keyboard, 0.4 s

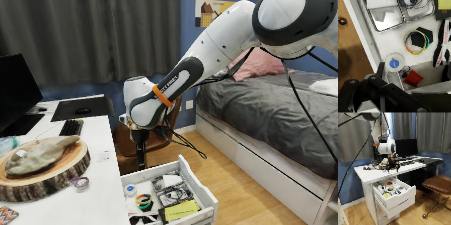R -117 483 611, 0 100 -1, 9 -1 -100, 88. Camera 531, -1 40 92, 100 2 0

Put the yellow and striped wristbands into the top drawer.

esc
